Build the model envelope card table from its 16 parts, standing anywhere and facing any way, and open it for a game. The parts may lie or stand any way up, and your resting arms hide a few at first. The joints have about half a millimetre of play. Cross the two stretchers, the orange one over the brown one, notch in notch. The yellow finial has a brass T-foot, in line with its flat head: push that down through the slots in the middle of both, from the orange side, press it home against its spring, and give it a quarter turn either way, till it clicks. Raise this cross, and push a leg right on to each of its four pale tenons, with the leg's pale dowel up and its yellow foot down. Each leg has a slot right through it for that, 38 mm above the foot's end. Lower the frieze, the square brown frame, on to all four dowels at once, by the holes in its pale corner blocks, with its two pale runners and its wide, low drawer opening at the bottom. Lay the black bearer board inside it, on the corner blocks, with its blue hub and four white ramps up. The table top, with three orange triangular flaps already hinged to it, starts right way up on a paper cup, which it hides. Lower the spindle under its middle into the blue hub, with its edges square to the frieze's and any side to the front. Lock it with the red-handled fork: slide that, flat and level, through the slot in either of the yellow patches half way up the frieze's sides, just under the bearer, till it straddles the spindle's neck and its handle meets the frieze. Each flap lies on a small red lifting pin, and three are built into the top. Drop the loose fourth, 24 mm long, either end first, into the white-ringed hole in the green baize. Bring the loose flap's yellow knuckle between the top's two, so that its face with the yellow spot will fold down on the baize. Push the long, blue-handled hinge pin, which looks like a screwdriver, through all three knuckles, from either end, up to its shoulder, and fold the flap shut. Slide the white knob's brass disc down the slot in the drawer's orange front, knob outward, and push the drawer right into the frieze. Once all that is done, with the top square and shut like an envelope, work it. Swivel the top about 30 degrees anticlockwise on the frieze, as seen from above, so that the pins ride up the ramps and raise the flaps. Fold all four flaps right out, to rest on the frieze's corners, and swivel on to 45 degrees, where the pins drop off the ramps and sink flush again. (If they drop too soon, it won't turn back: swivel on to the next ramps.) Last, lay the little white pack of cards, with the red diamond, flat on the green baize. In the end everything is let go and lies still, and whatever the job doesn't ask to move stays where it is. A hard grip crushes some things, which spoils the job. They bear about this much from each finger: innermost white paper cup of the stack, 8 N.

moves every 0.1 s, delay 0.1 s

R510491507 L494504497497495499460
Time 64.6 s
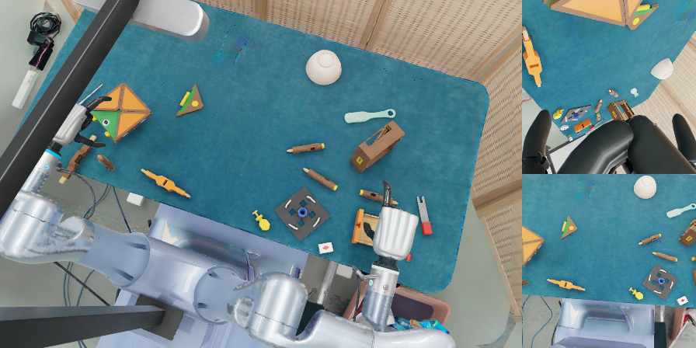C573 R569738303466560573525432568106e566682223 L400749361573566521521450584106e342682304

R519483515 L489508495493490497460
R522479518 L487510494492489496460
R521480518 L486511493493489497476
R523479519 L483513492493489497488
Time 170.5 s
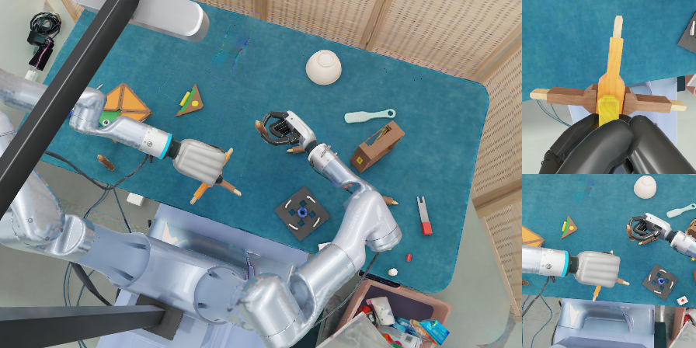C573 R499750356405470495492509599015e554697284 L470743327501600501588500452015e384646335

R473489494504493516490
R482493496503495510490
R486497493502497507490
R487497490502498506490
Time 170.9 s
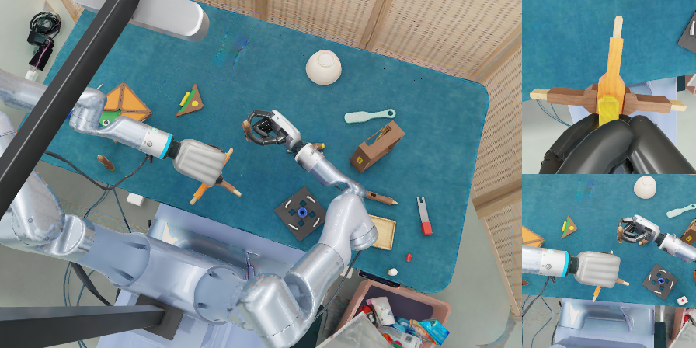C573 R491747355411456487484503599015e548707285 L470743327501600501587500452015e384646335

R487497488501498506490
R490497491500498505490
R494498494500499503490
R495500494
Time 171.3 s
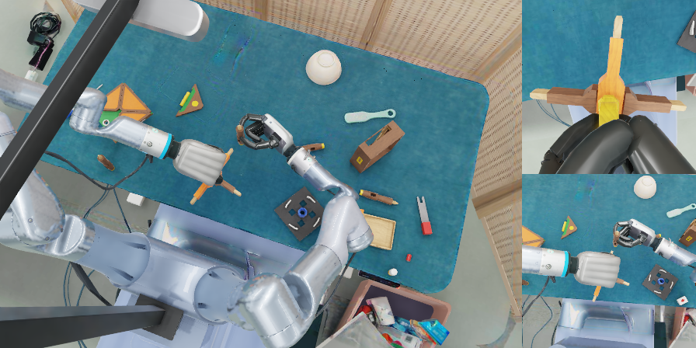C573 R487746351414451484481500598015e547709284 L470743327501600501587500452015e384646335

R496500494
R497500494
R498500494
R497500494
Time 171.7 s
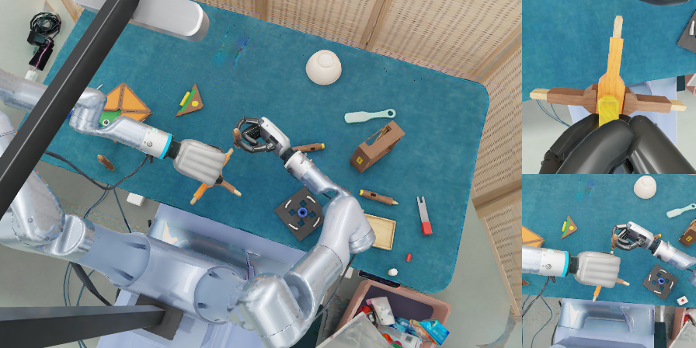C573 R485746349415451484481500598015e548708284 L470743327501600501587500451015e384646335

R498500496
R499500498
hold
hold
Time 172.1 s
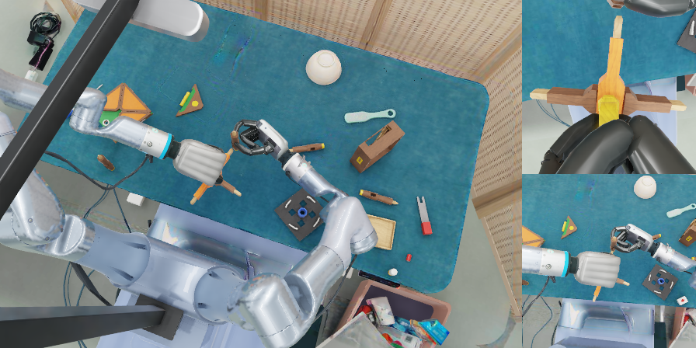C573 R485746348415451484481500598015e548708283 L470743327501600501587500451015e384646335

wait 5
R500501497499500501490
R499502494
R498502494499500501490
R499501497
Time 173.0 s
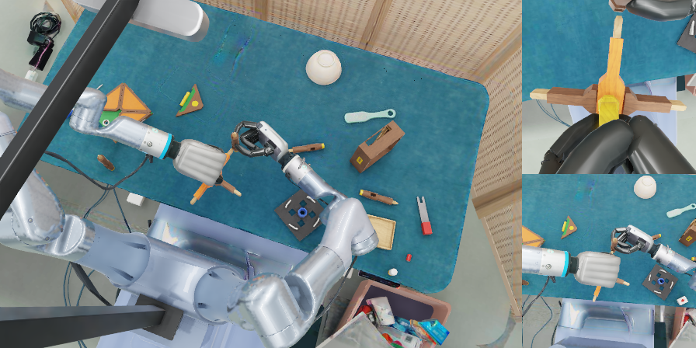C573 R484746346415449485482501598015e549708283 L470743327501600501587500451015e384646335

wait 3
R500501499
R500502499499499500490
R499501498
R498501498
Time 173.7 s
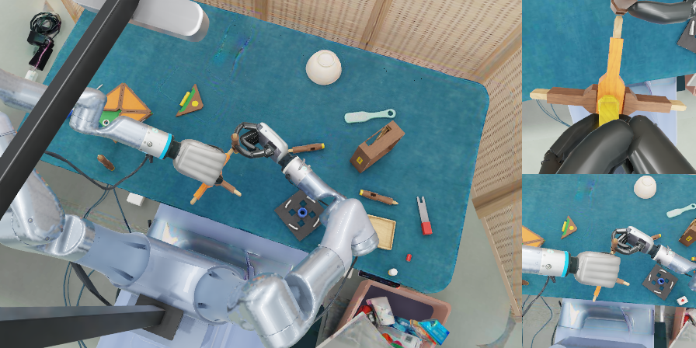C573 R485747346415449485481502598015e549708283 L470743327501600501587500451015e384646335

R497500497
R497500497
R497500495
R497500495
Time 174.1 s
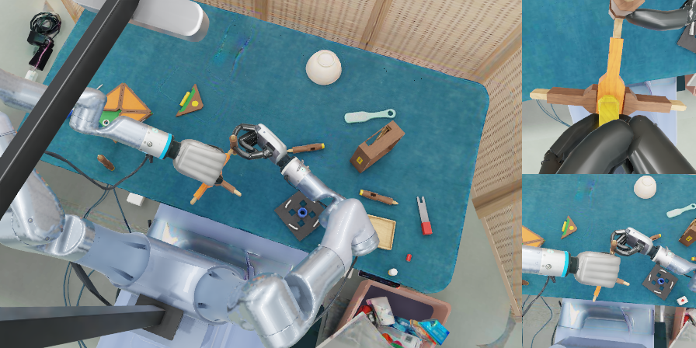C573 R484747345415449484481502598015e549708282 L470743327501600501587500451015e384646335

R498500497
hold
hold
hold
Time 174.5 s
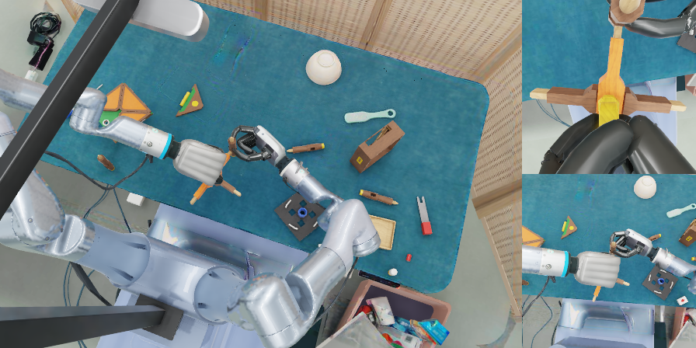C573 R483747344415449484481502598015e550708282 L470743327501600501587500451015e384646335

R499500498
R497500495
R496500494
R496499495
R497499496
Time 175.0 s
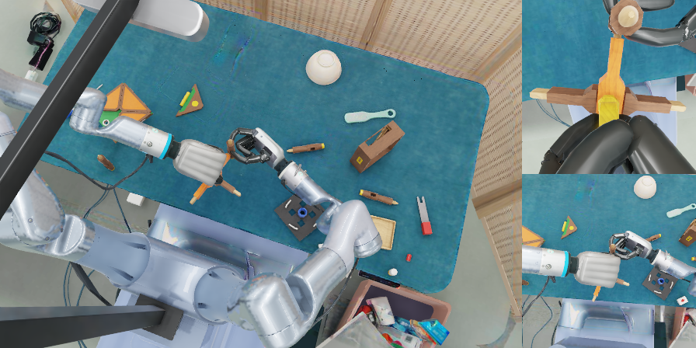C573 R482747342415449484481502598015e550707282 L470743327501600501587500451015e384646335

R498499497
hold
hold
hold
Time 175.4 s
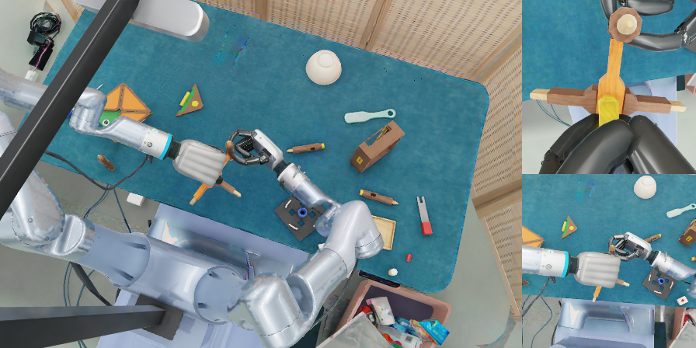C573 R481747341415449485481502598015e551707281 L470743326501600501587499451015e384646335

hold
R499500500500500500522
R500500500500500500522
R500500500500500500516
R500500500500500500505
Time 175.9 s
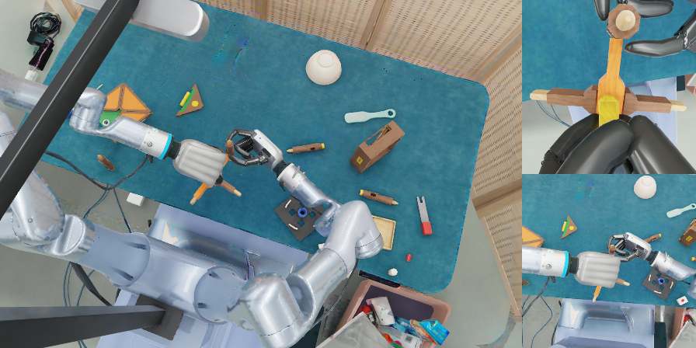C573 R481747341415449485481502598028e551707281 L471743327501600501587500451015e384646335

hold
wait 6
R511494502500500500507
R521488505500500500507
R531490508502500494505
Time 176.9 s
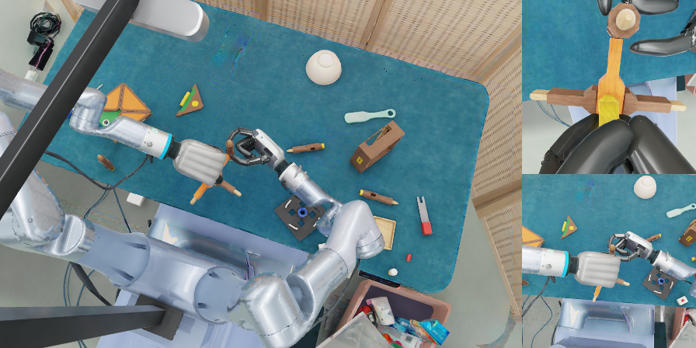C573 R485744342416448485481503598032e552704281 L471743327501600501587500451015e384646335

R533493509502500489500
R523496507502500491500
R521504507502500488500
R524510507503499483500
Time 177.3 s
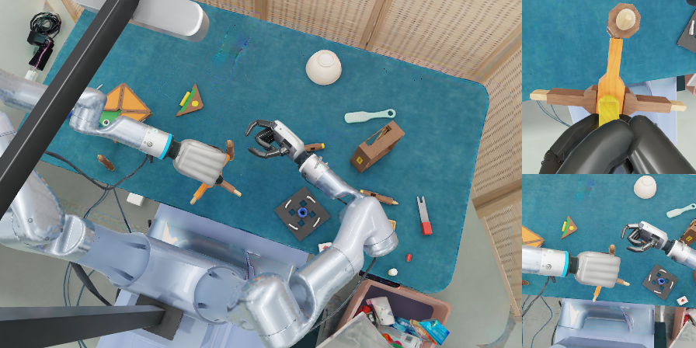C573 R495743345410460484481502598032e555697281 L471743327501600501587500451015e384646335

R530513512504501480500
R528515512504500480500
R527518511503500480500
R526518511503500479500
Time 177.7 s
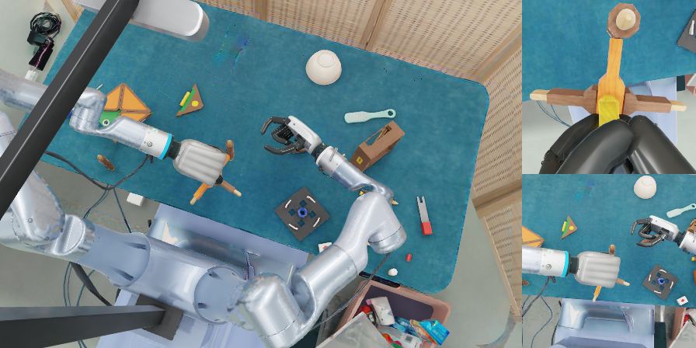C573 R507748349402487482482502598032e557691282 L471743327501600501587500451015e384646335

R525520510503501480500
R524520511504501480500
R523522510503500480500
R522521510503500480500
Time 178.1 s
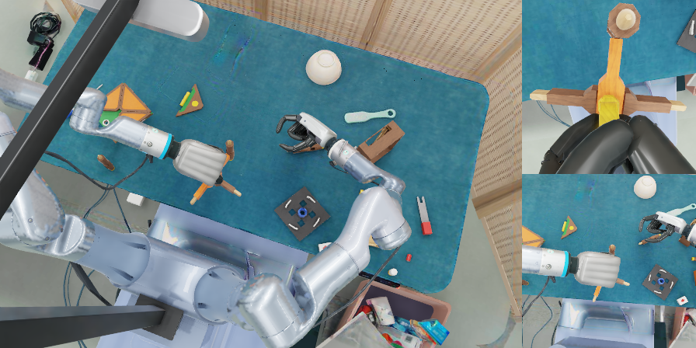C573 R516756353403516483483502599032e557686283 L471743327501600501587500451015e384646335

R522523510503500480500
R521523510503501481500
R520525510503501481500
R519524510503501482500
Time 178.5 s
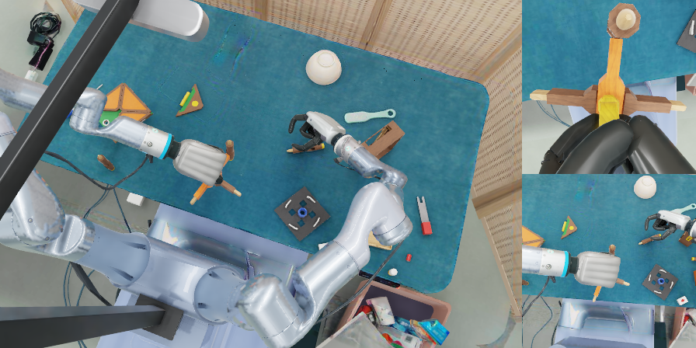C573 R526766357411544485484501599032e556683284 L471743327501600501587500451015e384646335

R517524510503501482500
R516526510503501482500
R515527510503501482500
R513529509503501482500
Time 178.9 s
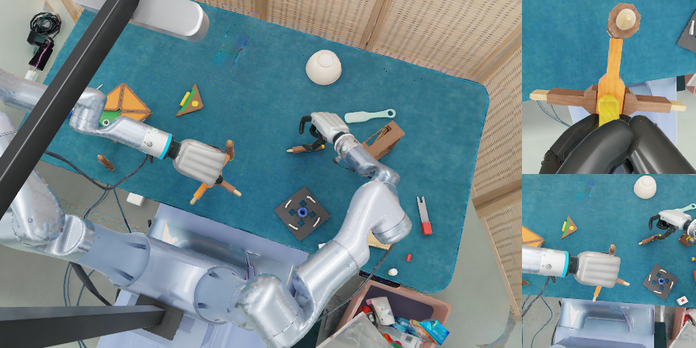C573 R533776361427568488484500599032e556684285 L471743327501600501587500451015e384646335

R510529506502502484500
R507527504501502487500
R503522503501502491500
R500518502501501494500
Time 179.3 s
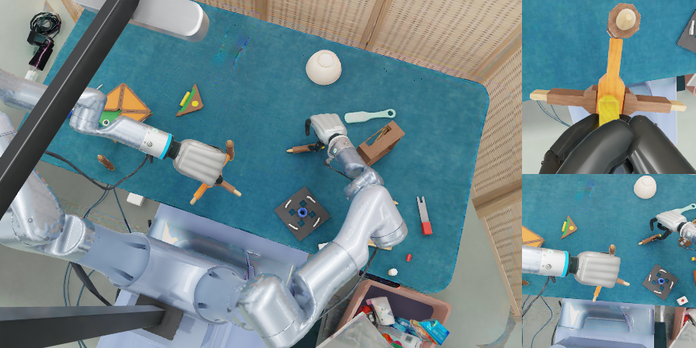C573 R538786364444583492485499599032e556689284 L471743327501600501587500451015e384646335

R498516501500501497500
R499513501500501497500
R500511501500501497500
R498509500
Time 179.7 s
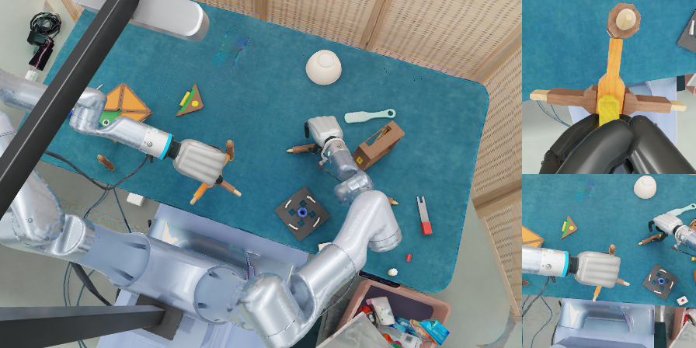C573 R538791364449586493485500599032e556694283 L471743327501600501587500451015e384646335

R499509500500500498500
R500508500
R499508500500501498500
R500507500
